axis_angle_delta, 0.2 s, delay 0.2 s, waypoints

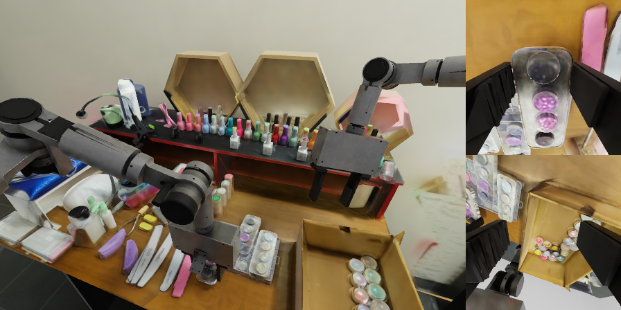R 520 -237 201, -25 20 -95, 0 -98 -21, 72. L 426 59 56, 4 0 -100, 35 94 1, 52. Base. Camera 120 2 580, 84 0 -54, -1 -100 0

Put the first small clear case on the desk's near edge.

right position: 0.1 0.0 0.0; rotation: -0.59 -0.70 -0.39 0.1; gripper: 7.2
left position: -7.0 3.8 -1.3; rotation: 0.18 0.85 0.49 2.0; gripper: 4.7
base: 0.0 0.0 0.0
